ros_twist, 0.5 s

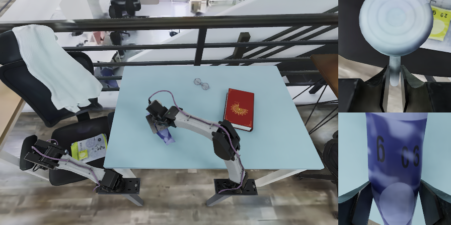R 294 95 106, 45 29 -85, 51 -86 -3, 69. L 169 737 -181, 44 20 -88, 49 -87 4, 17. Camera -181 30 974, 55 1 -84, 1 -100 -1

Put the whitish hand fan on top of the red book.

right_twist: {linear: {x: 0.025, y: -0.073, z: 0.034}, angular: {x: 0.00, y: 0.00, z: -0.13}}
right_gripper: {position: 0.029}
left_twist: {linear: {x: 0.010, y: -0.070, z: 0.094}, angular: {x: -0.02, y: 0.01, z: 0.01}}
left_gripper: {position: 0.000}
